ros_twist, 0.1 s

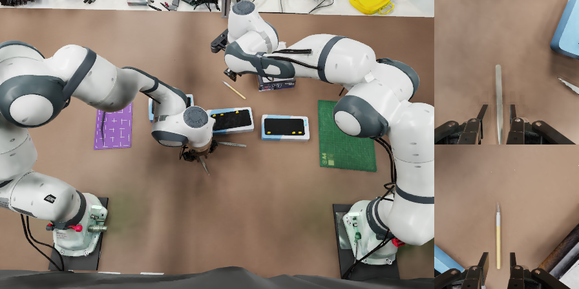R 552 -36 105, 0 -1 -100, 75 -66 1, 30. L 222 97 28, 0 0 -100, 45 -89 0, 31. Camera -150 25 1118, 36 1 -93, 3 -100 0

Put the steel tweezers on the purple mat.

right_twist: {linear: {x: 0.000, y: 0.000, z: 0.000}, angular: {x: 0.00, y: 0.00, z: 0.00}}
right_gripper: {position: 0.030}
left_twist: {linear: {x: 0.003, y: -0.004, z: -0.055}, angular: {x: 0.06, y: 0.03, z: 0.05}}
left_gripper: {position: 0.030}
